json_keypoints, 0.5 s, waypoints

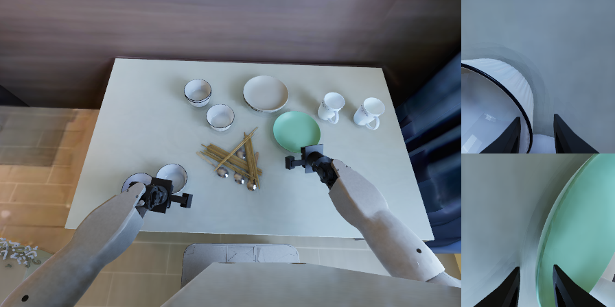R 516 -236 24, 64 11 -76, 75 12 65, 29. L 335 272 52, 23 -4 -97, -96 17 -23, 30. Base. Head 0 67. Camera 159 60 841, 39 -1 -92, 1 -100 1
{"right": {"points": [439.6, -248.8, 115.3, 497.6, -238.9, 7.9, 534.4, -232.9, 39.5]}, "left": {"points": [307.8, 276.6, 168.3, 311.7, 276.5, 45.8, 359.2, 268.1, 57.4]}, "base": [0.0, 0.0, 0.000], "head": [0.000, 1.162]}

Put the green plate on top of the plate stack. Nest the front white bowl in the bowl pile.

{"right": {"points": [441.3, -247.0, 117.1, 511.4, -235.0, 19.9, 526.3, -232.5, 33.1]}, "left": {"points": [312.8, 276.3, 169.3, 331.5, 273.2, 50.4, 350.6, 269.7, 55.1]}, "head": [0.000, 1.164]}
